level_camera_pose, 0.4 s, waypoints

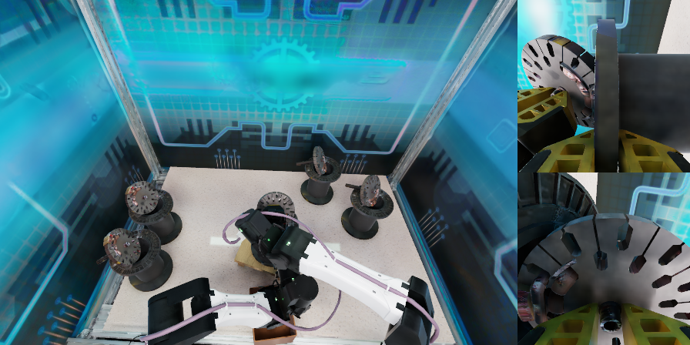R 57 615 406, 13 46 88, -11 -87 48, 13. L 72 669 343, -18 1 98, 0 100 -1, 13. Camera 895, 1 73 68, 100 -1 0
R514654352513546588489413548013 L518667336482501598500600499013

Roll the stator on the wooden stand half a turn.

R514654351513547587490413548025 L518667336482501598498600499000
